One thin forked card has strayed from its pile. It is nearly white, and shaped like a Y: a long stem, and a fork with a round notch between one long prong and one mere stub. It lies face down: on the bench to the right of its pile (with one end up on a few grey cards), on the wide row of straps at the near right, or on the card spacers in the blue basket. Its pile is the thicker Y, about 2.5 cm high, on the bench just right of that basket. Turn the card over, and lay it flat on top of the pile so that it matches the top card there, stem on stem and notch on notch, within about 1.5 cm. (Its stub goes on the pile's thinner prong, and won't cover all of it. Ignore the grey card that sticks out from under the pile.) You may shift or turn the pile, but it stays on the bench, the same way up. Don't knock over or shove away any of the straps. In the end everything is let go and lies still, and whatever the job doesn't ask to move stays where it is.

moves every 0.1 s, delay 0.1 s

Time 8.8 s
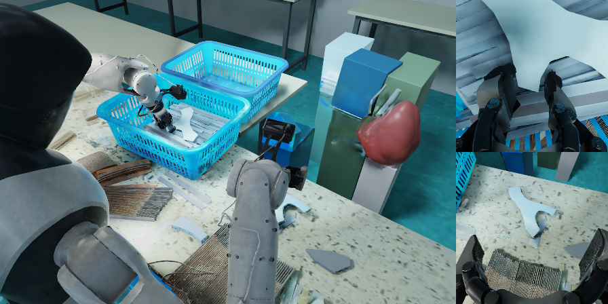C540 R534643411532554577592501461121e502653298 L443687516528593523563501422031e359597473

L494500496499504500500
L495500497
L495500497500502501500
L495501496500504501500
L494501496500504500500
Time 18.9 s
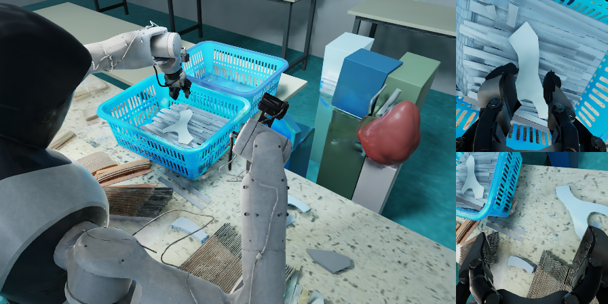C540 R520639429506560580590532469105e511650320 L456662535513592536597495478028e385601465

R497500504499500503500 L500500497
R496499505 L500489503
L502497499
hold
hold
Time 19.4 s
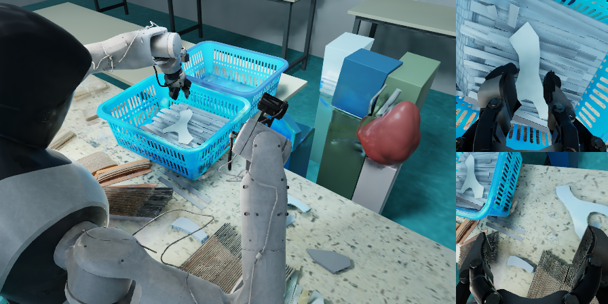C540 R519639430504561579589534469104e511650320 L456663535514593534597494478028e385602465

L501508500500500500505
L501516500500500501505
L500522499499500502509
L500521499499501502506
L500518499500500502508
L500516500500500501505
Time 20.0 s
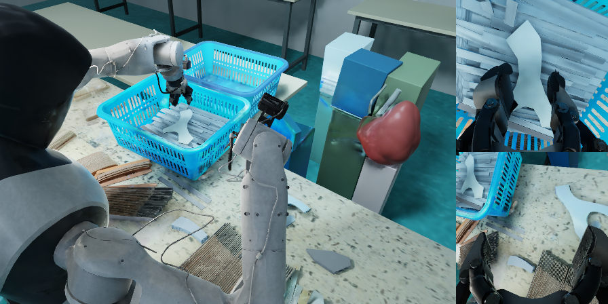C540 R519639430505561579589534469104e511650320 L456670535512593534597496478039e386605465

L500516499499500501507
L500516499499500501505
L501514500500500501506
L501513500
L500508500
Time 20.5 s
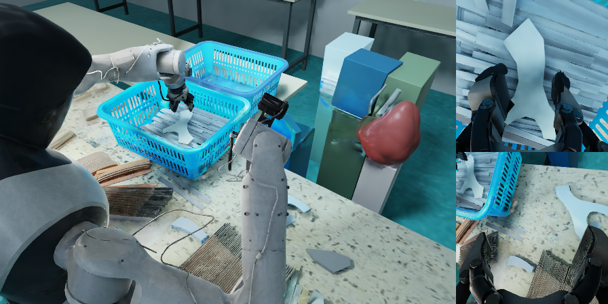C540 R519639430505561579589534469104e511650320 L456678535510593534597498477048e388608466

L500507499499500501500
L500507500
L500507501
L499504501
L500504501501500501507
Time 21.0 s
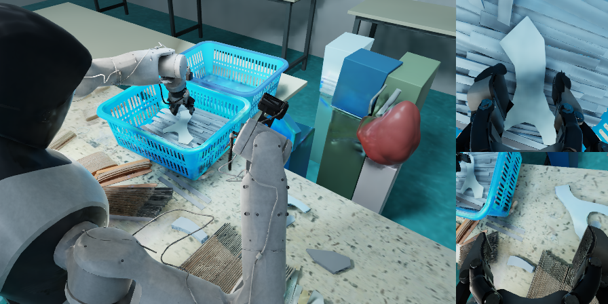C540 R519639430505561579589534469104e511650320 L456681535509594534597498477049e389611466

L500506500500500501507
L499507500
L499504501
L499502501
hold
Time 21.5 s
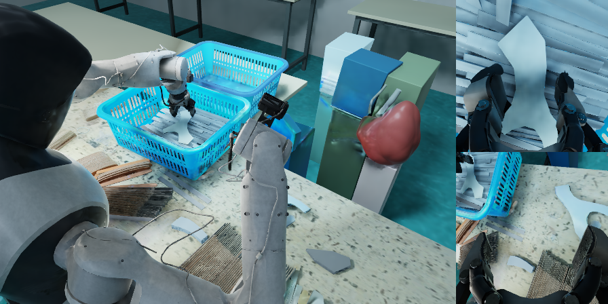C540 R519639430505561579589534469104e511650320 L456683535508594534597499477056e389612466

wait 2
L499503501
L498505501
L497506501500501501500
L498506500
L498504500
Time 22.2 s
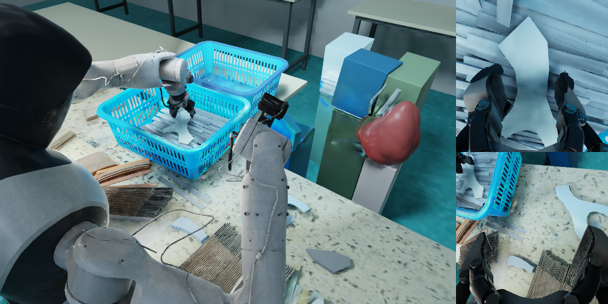C540 R519639430505561579589534469104e511650320 L456685535508594534597500477056e389612467

L499504500
L499504500
L500505500
L500505500
L501504500
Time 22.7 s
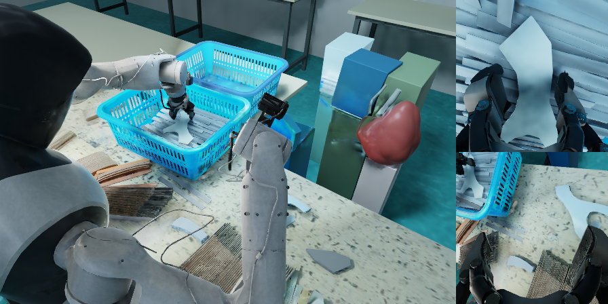C540 R519639430505561579589534469104e511650320 L455687536508594534597500477056e389613467

L501502499
L501502499
L501502499
L501503499
L500504499
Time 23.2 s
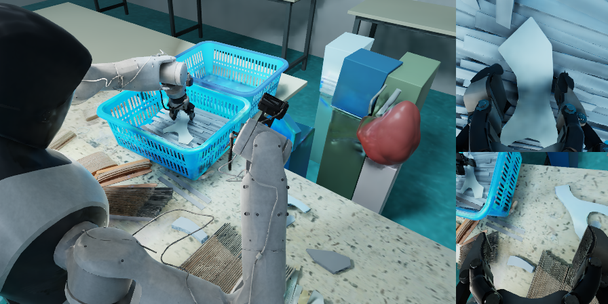C540 R519639430505561579589534469104e511650320 L455688536508594534597500477056e389614467

L500505498
L500506497
L500500500500500500500
hold
L500500500
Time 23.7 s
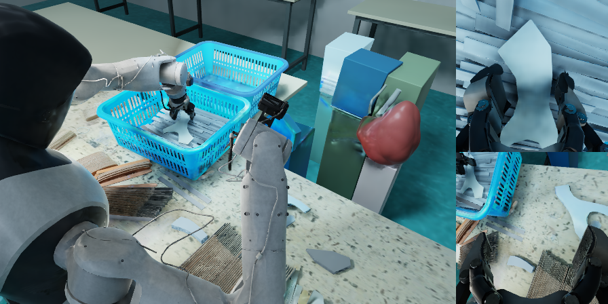C540 R519639430505561579589534469104e511650320 L455688536508593535597500477056e389614467

hold
hold
hold
hold
L500500498
L499501497
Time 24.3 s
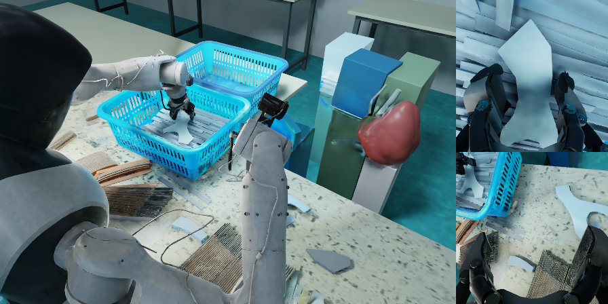C540 R519639430505561579589534469104e511650320 L455688536508593535597500477056e389614467

L499502497
L500502498
L500502498
L500502498
L500502498
L500502498499500500490
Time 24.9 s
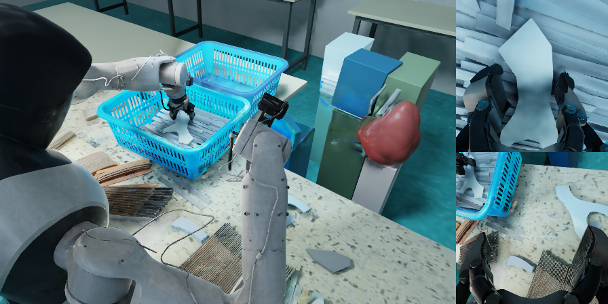C540 R519639430505561579589534469104e511650320 L455688536508593535597500477056e388613467

L500502498499500500490
L501502498500500500493
L501503498
L501503498
L500503498
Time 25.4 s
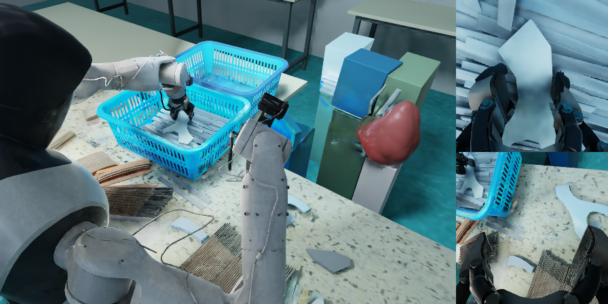C540 R519639430505561579589534469104e511650320 L455688536508593536597500477047e388613467

L500503498
L500501497499501500492
L500501497499500500492
L500501497499500500493
L501501498499500500493
L501501498499500500493
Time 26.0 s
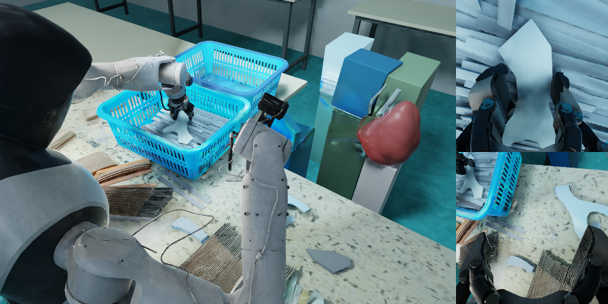C540 R519639430505561579589534469104e511650320 L455688536508593535597500477046e388613467

L501501498
L501502498
L500502499
L500501499
L500500500
hold
L500500500500500500504
